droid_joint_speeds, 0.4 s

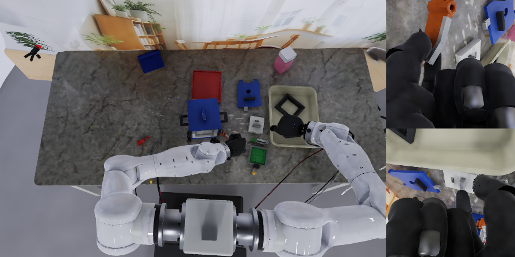R joints -62 -18 35 -83 -78 -34 -35, 412 -315 104, -5 20 -98, -69 -71 -11, 15, tips -5 -132 208, 1 -147 195, -25 -123 111, 3 -113 108, 6 -116 93. L joints 53 -72 -6 -91 108 -14 -20, 364 -115 42, 25 14 -96, 33 -94 -5, 5, tips 27 148 190, 31 155 178, -4 137 98, 19 125 96, 23 129 78. Camera -14 32 1277, 34 2 -94, 4 -100 0

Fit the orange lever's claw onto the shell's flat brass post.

[0.00, 0.00, 0.00, 0.00, 0.00, 0.00, 0.00, 0.82, 0.000, 0.000, 0.000, 0.000, 0.000, 0.000, 0.000, 0.000, 0.000, 0.000, 0.000, 0.000, 0.000, 0.000, 0.000, 0.18, -0.36, -0.12, 0.22, 0.02, 0.28, -0.60, 1.00, 0.000, 0.000, 0.000, 0.000, 0.000, 0.000, 0.000, 0.000, 0.000, 0.000, 0.000, 0.000, 0.000, 0.000, 0.000]
